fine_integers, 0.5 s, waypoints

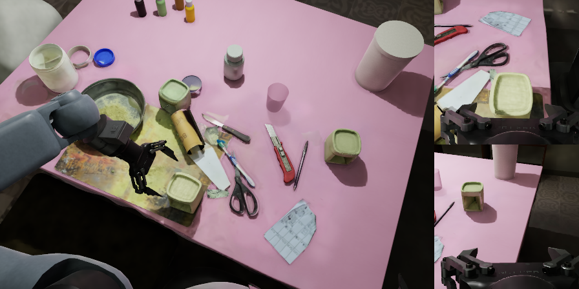R 305 -327 176, 79 22 -58, 28 -96 2, 103. L 288 296 126, 5 -61 -79, -100 -8 0, 102. Camera 91 72 971, 36 17 -92, 41 -91 0
30505,-32690,17636,-26643,-4037,-13836,10320,28788,29564,12618,19182,-17783,6570,10215

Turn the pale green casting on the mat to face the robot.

30505,-32690,17636,-26643,-4037,-13836,10320,28989,25809,8268,19122,-17791,6539,9914
